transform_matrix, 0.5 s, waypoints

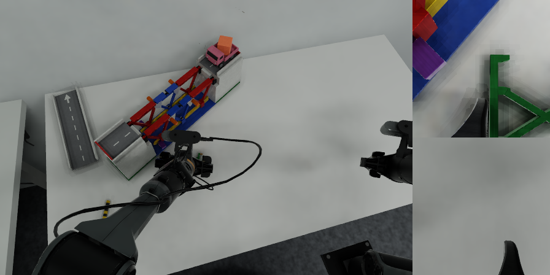R 206 -395 126, 37 -17 -91, -42 -91 0, 43. L 372 33 17, 46 -19 -87, -36 -93 1, 81. Camera 98 54 740, 41 -11 -90, -26 -97 0
right matrix: 0.831 -0.419 0.367 0.206 -0.381 -0.908 -0.173 -0.395 0.406 0.004 -0.914 0.126; gripper: 0.043
left matrix: 0.811 -0.360 0.461 0.372 -0.308 -0.933 -0.188 0.033 0.498 0.010 -0.867 0.017; gripper: 0.081

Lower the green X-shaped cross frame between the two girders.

right matrix: 0.832 -0.417 0.367 0.206 -0.379 -0.909 -0.172 -0.395 0.405 0.004 -0.914 0.125; gripper: 0.044
left matrix: 0.811 -0.361 0.460 0.372 -0.314 -0.933 -0.178 0.038 0.493 0.000 -0.870 0.012; gripper: 0.082
